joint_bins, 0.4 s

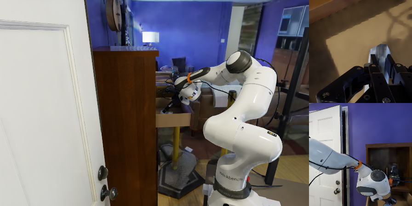R joints -113 47 57 -110 0 155 115, 574 418 -447, -1 65 -76, 99 -8 -8, 18. Camera -618 113 102, 88 29 -37, 31 -95 0

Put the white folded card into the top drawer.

129 130 127 128 127 129 128 0
